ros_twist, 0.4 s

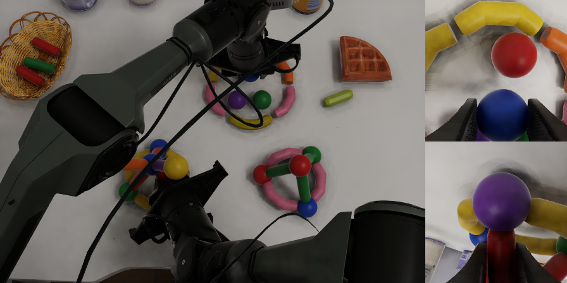R 220 83 49, 68 31 -67, -59 77 -25, 17. L 414 -47 48, 13 -12 -98, 1 -99 13, 33. Camera -2 4 805, 36 1 -93, 2 -100 -1

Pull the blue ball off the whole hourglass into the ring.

right_twist: {linear: {x: 0.000, y: 0.000, z: 0.000}, angular: {x: 0.00, y: 0.00, z: 0.00}}
right_gripper: {position: 0.005}
left_twist: {linear: {x: 0.001, y: 0.000, z: -0.024}, angular: {x: 0.00, y: 0.00, z: 0.00}}
left_gripper: {position: 0.021}
